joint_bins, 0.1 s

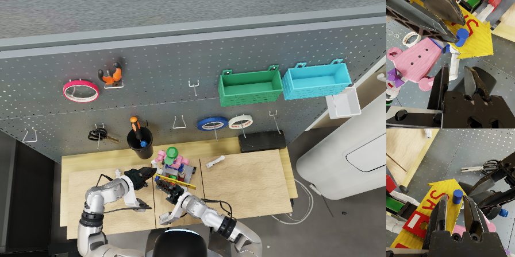R joints -33 -17 55 -6 -70 2 22, 261 114 220, 51 80 -31, 1 35 94, 22. L joints -20 53 10 -12 72 -68 -23, 298 144 249, 60 -57 -57, 20 79 -57, 24. Camera 75 -10 1257, 36 2 -93, 8 -100 1

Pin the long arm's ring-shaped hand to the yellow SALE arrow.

130 125 128 123 128 128 129 65 130 130 130 127 125 127 127 77
